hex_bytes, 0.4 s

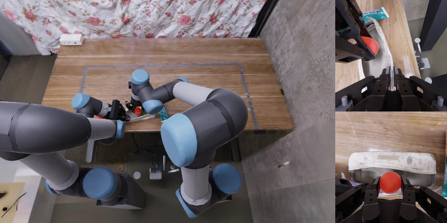R -152 948 509, -15 99 -3, 97 16 17, 36. L -211 968 467, 57 81 10, -9 19 -98, 7. Camera 1016, 1 88 47, 100 -1 0

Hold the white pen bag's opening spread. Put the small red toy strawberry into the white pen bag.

8118228E980E7FE800FFF800800800800800800FFD
